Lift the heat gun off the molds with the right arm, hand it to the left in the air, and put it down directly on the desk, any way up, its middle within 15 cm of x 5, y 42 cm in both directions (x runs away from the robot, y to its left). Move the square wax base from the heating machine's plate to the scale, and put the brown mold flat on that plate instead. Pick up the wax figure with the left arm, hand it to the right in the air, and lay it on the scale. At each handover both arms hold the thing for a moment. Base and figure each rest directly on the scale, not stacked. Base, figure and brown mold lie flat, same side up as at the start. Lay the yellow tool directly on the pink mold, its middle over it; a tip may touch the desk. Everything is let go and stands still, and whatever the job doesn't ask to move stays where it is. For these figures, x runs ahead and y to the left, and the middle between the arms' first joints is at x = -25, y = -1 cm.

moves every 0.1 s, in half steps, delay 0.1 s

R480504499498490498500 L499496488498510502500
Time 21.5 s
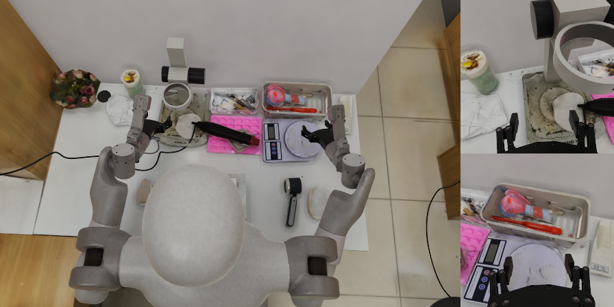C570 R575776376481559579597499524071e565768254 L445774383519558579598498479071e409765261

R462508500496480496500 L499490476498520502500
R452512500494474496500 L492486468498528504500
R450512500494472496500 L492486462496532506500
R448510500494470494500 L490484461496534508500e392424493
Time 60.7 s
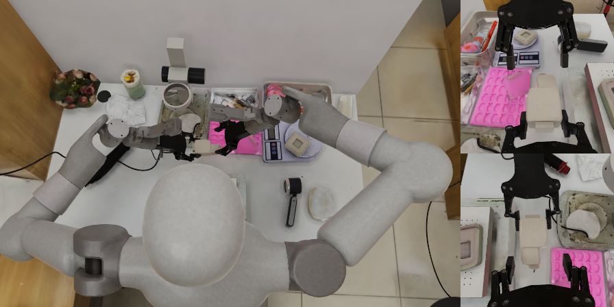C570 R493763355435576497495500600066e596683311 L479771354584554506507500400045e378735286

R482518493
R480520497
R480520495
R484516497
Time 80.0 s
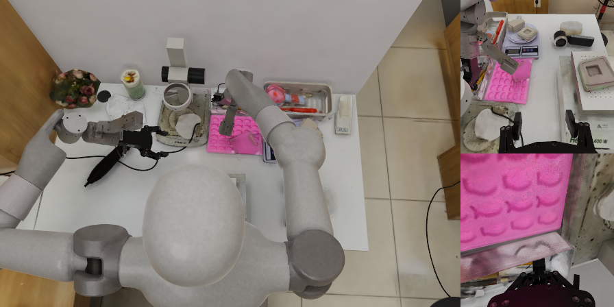C570 R496811412473593523404472503000e542718329 L456757351583555507508500400061e367714277

R500516502502500498500
R500508508
R501502512504502498500
R497502512506502498500e498504498
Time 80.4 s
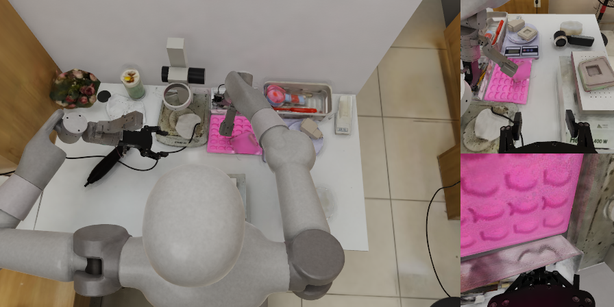C570 R496813414474593526404473503000e537721328 L456757351583555507508500400061e367714277

R500502510506500500500
R500502508
R502494502
R500484496e534486508
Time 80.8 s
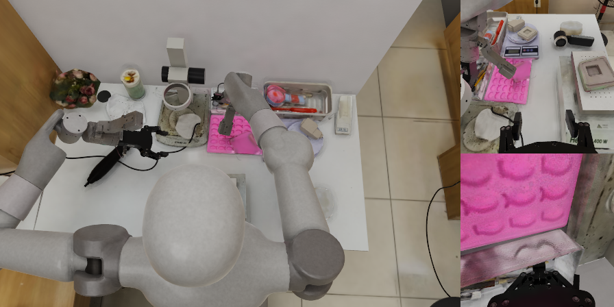C570 R496813416474593528404473502000e538720328 L456757351583555507508500400061e367714277

R502470498496510504500
R504464500492520508500
R506464500490526510500
R510466498487530511500
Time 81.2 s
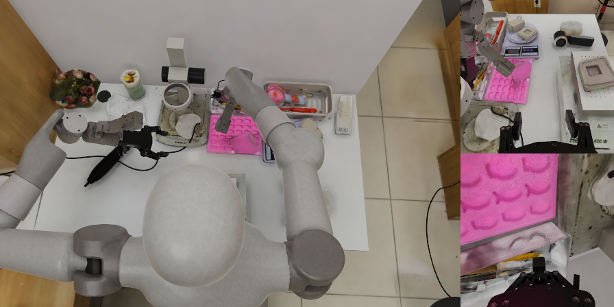C570 R496806415474593526406469516000e544718329 L456757351583555507508500400061e367714277

R520478497487532511500
R524488497489534512500
R526496495487534511500
R528498493485532513500
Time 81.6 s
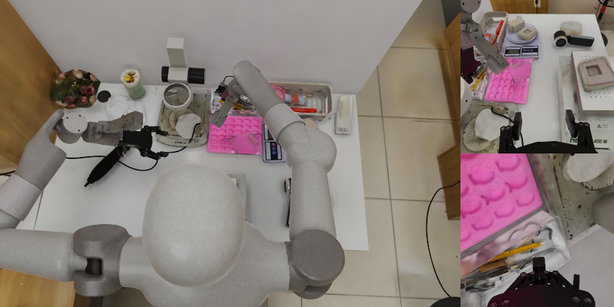C570 R500803414472593524416464542000e551718329 L456757351583555507508500400061e367714277

R528498493487532511500
R528498493487534511500
R526498491487534511500
R528498493487534511500
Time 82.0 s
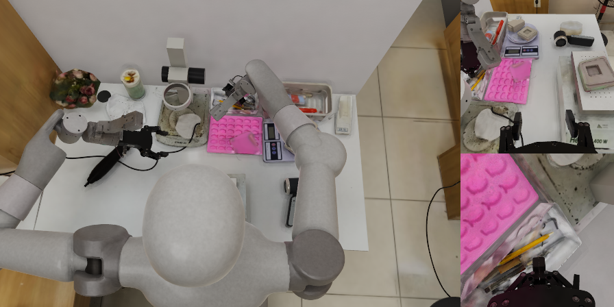C570 R505802413470592523433462564000e558719328 L456757351583555507508500400061e367714277

R524498493485532511500
R522500493485532511500
R518500495487534511500e519520489
R516502495487534511500e519520489
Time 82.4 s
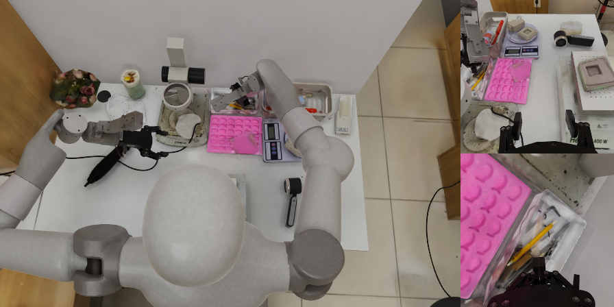C570 R510800413467592522458465583000e562721327 L456757351583555507508500400061e367714277

R508504494485534513518
R506504496485532513518
R502504498487532511515
R502506498487534511500
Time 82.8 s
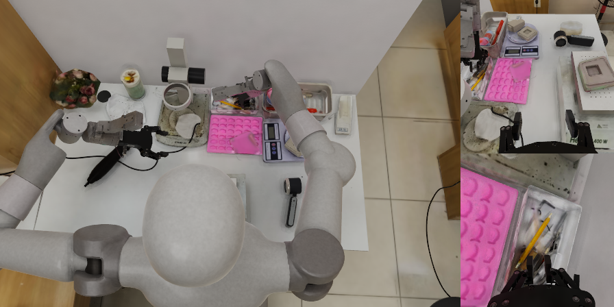C570 R511801413464591522480470593018e564724325 L456757351583555507508500400061e367714277

R496506498487534511500
R498506500487534511500
R496506500487532511500
R494506500487532513500
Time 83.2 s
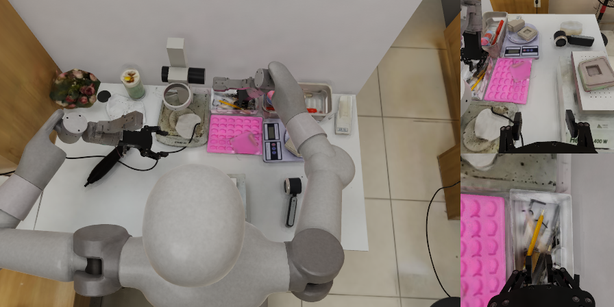C570 R510801413462590522506478597018e564726324 L456757351583555507508500400061e367714277

R492506498485532513500
R494506498485534511500
R494506500487534511500
R492506500487532511500
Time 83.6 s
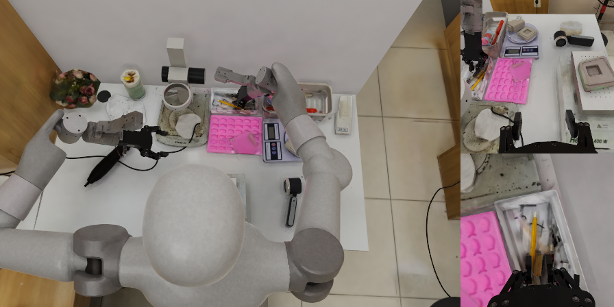C570 R509802413460588524535491593018e564729323 L456757351583555507508500400061e367714277

R494506498487532511500
R492504498487532513500
R496506498492518508500
R498506498
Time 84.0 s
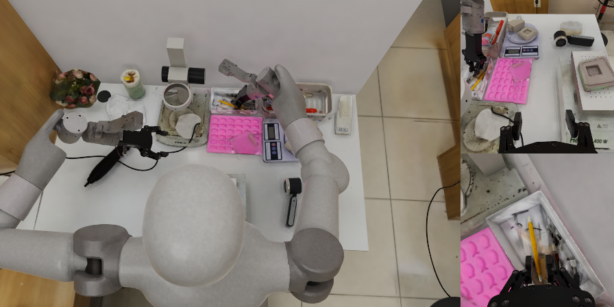C570 R509802413458587525551500586018e563731322 L456757351583555507508500400061e367714277

R498502498
hold
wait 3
R488516503
R474530509502500502500
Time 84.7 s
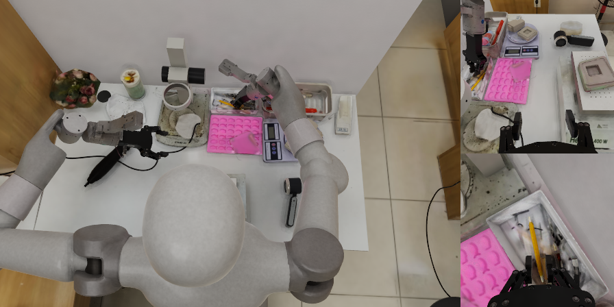C570 R508803413458587525551500586018e561731322 L456757351583555507508500400061e367714277

R464538508
R466542508
R474538509
R478530509
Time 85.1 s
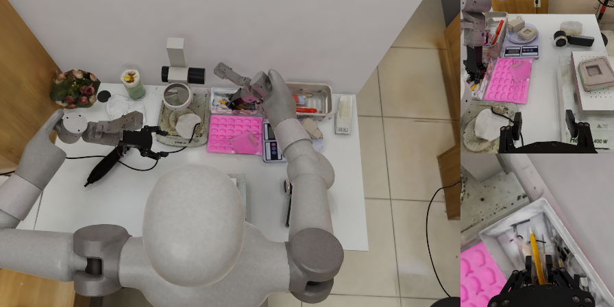C570 R502811415457587525551500586018e552731324 L456757351583555507508500400061e367714277

R488516505500500500493
R492504502500500500493e492500500
R498504498500500500484e502504498
R498504498500500500488
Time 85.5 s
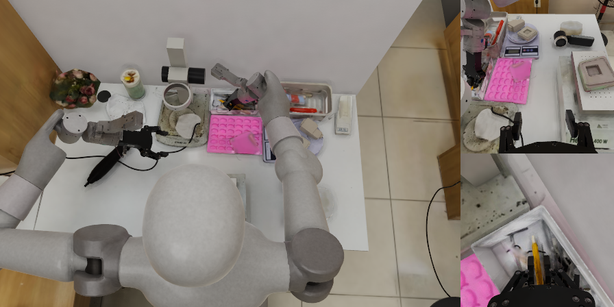C570 R501813416457587526551500586007e546730325 L456757351583555507508500400061e367714277

R498502498500500500494
R500502500500500500494
R506478498500500500494
R514454497
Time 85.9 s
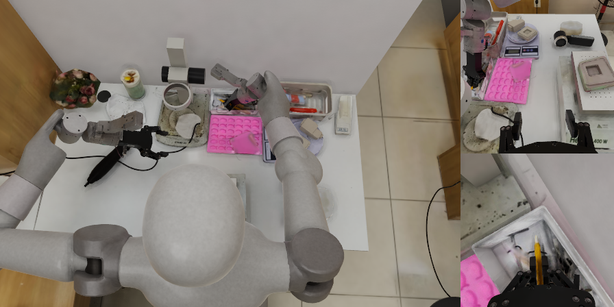C570 R501812416457587525551500586007e549730325 L456757351583555507508500400061e367714277

R520440499
R520440499
R512462501
R506484504
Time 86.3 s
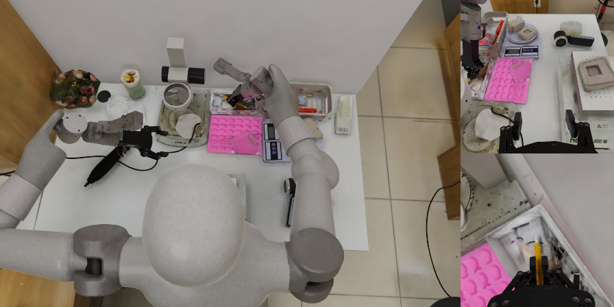C570 R504802416457587526551500586007e558730324 L456757351583555507508500400061e367714277

hold
R498496502
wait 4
R499500480500492500494
R500500458500482500494
R509506438500474498494
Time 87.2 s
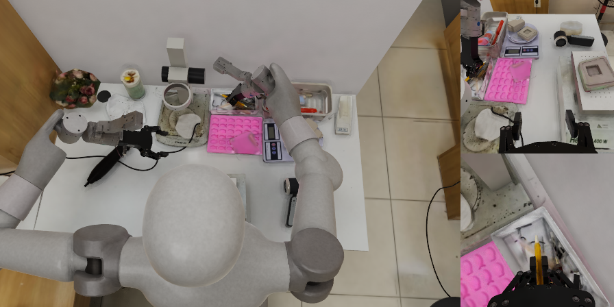C570 R503801412455586523546500589007e562731322 L456757351583555507508500400061e367714277

R513506431500470498494
R512506457500482498494
R510510456500480498494
R505510440500472500494
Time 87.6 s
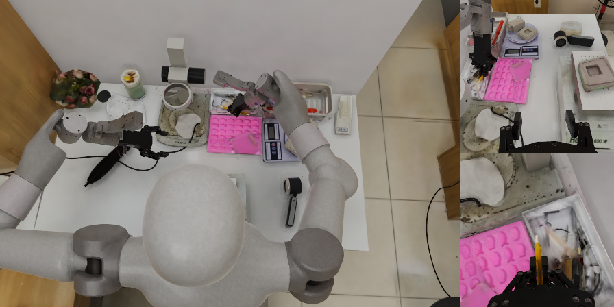C570 R504801401452586515529500596007e570732319 L456757351583555507508500400061e367714277

R508510454500482498494
R510516466500486498494
R502520464500482500494
R504522464500484498494
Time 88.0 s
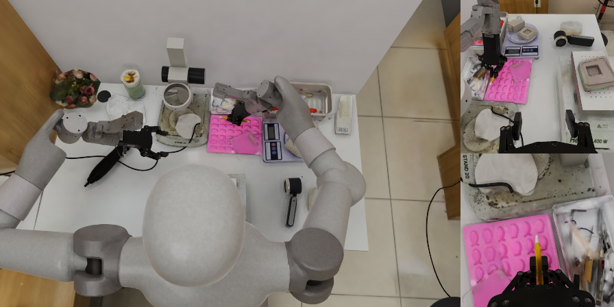C570 R504803392450586508515500599007e574733317 L456757351583555507508500400061e367714277

R503518470500488498494
R503520482500492500494
R504522492
R504520496
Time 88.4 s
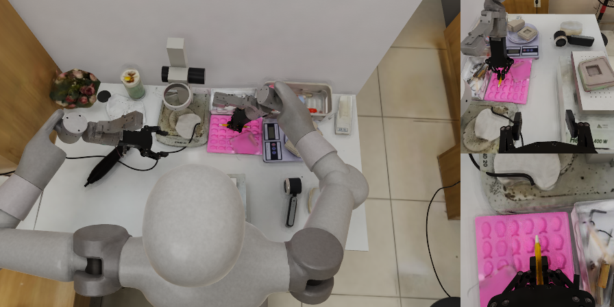C570 R504807388450586505509500600007e576734315 L456757351583555507508500400061e367714277

R502518496
R502516496500498498494
R502516496
R500516496
